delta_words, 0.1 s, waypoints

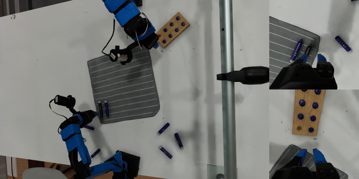R -143 597 106, 9 99 -14, 76 -16 -63, 14. L -397 618 -155, 2 100 -2, -83 0 -56, 23. Camera 665, -34 94 -7, 94 34 0

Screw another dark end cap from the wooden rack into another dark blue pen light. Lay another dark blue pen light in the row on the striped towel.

R right 2 down 1 away 3 tipaway 1 ccw 3 tipleft 1 open 1 L left 11 up 7 near 7 tipnear 1 ccw 4 open 2
